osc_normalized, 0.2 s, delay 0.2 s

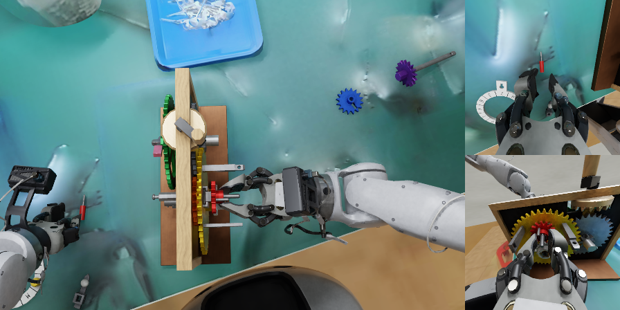R 306 -3 170, 27 95 15, 96 -26 -10, 21. L 360 279 59, 30 -26 -92, -38 -92 14, 19. Camera 233 5 946, 17 -5 -98, -30 -96 0

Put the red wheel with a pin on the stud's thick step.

[0.000, 0.000, 0.000, 0.000, 0.000, 0.000, 0.40, 0.000, 0.000, 0.000, 0.000, 0.000, 0.000, 0.68]
